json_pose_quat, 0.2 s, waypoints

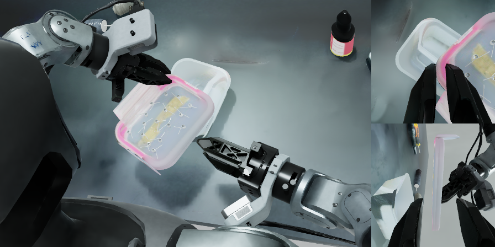R 172 -55 116, 35 94 -5, 10 1 99, 32. L 283 26 110, 7 -63 -77, -97 -23 10, 10. Camera -17 -195 715, 34 27 -90, 14 -96 -23
{"right": {"position": [0.172, -0.055, 0.116], "rotation": [0.090, 0.160, 0.707, 0.683], "gripper": 0.032}, "left": {"position": [0.283, 0.026, 0.110], "rotation": [0.244, 0.747, -0.572, 0.235], "gripper": 0.010}}

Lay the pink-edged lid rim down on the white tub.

{"right": {"position": [0.178, -0.042, 0.115], "rotation": [0.084, 0.153, 0.704, 0.688]}, "left": {"rotation": [0.245, 0.747, -0.572, 0.235], "gripper": 0.000}}
